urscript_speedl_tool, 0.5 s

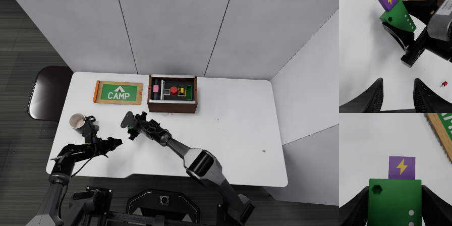R -186 919 311, -51 78 36, 44 -13 89, 52. L -229 823 191, 51 77 37, 77 -60 19, 33. Camera 996, 0 93 38, 100 0 0

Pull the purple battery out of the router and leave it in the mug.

speedl(in_tool([0.063, 0.030, -0.073, 0.01, 0.72, 0.28]), a=5) # right
rq_move(226) # right
speedl(in_tool([-0.002, 0.012, 0.034, -0.05, -0.01, 0.01]), a=5) # left
rq_move(170) # left
